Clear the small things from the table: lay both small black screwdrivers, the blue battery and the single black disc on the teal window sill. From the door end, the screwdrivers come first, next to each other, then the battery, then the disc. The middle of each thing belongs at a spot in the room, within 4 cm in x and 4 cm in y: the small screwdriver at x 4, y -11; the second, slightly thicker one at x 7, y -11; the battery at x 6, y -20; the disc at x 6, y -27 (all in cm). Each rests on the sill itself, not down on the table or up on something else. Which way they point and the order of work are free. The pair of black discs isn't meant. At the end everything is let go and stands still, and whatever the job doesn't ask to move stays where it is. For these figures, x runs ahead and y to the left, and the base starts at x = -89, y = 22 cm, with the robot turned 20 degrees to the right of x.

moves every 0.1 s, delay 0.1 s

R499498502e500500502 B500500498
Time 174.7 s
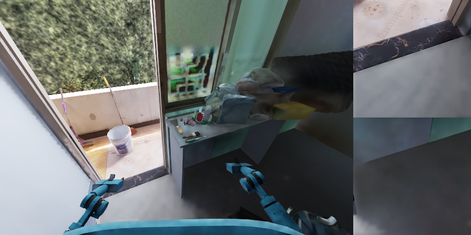C535 R601703381500570572600501500072e609659252 L393716362498571571600502501072e389662233 E500534

R496489507500502503500e501498510 L503502499
R491479513499503506500e503496518 L503502499
R487469518498503508500e503493527 L501502499
R482459520498504510500e504489534
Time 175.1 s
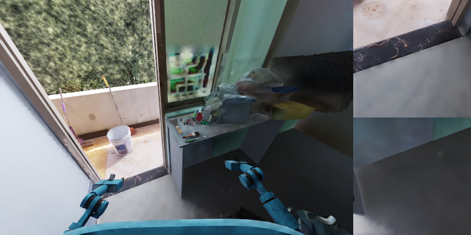C535 R598698384497571570600507497072e610658257 L393716362498571571600502501072e389662232 E500534

R477450520497503511500e506486539
R474444518496502512500e506481545
R472438514495502511500e506477547
R470435507494501509500e507472549
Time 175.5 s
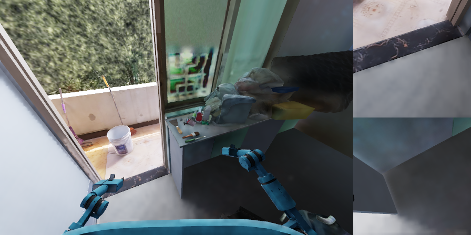C535 R587678390487575565597523492072e612651274 L393716362498571571600502501072e389662232 E500534

R471433499493500508500e508468548
R475433491492499505500e507464548
R480434485493498502500e507461546
R487438479493498498500e508458542
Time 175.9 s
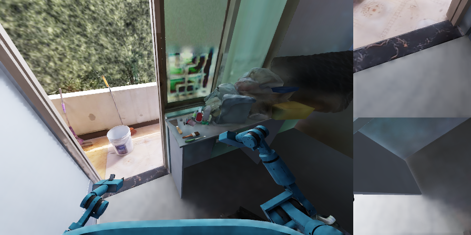C535 R575651387479582554594532489072e615637294 L393716362498571571600502501072e389662232 E500534

R495442474493498495500e507456539
R503447472494499493500e507456534
R509451472495500491500e506456530
R515456474497501489500e505458525
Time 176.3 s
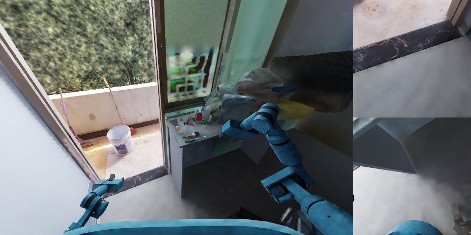C535 R574628374485589543597522488072e618620310 L393716362498571571600502501072e389662232 E500534

R518461477498502489500e505462520
R519467480499502490500e504467516
R518472484500502491500e504473512
R513479489501502493500e503479508
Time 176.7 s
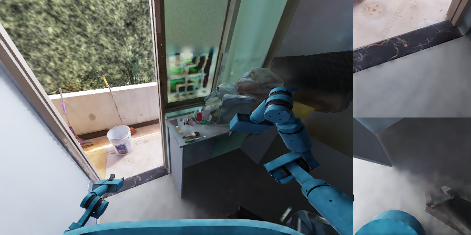C535 R581613363501592539599505485072e620605318 L393716362498571571600502501072e389662232 E500534

R507487495501501496500e501488505
R503494499e500495502
R501498501
hold
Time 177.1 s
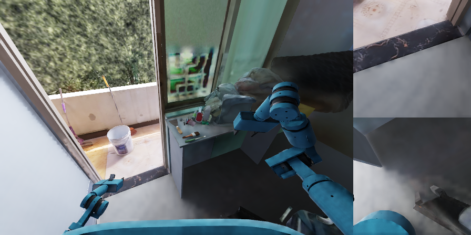C535 R584609361506592540599500485072e621599320 L393716362498571571600502501072e390662232 E500534

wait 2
Re511491498
Re521483496
R502497500e522480494
Re523479493
R501502499e525478492
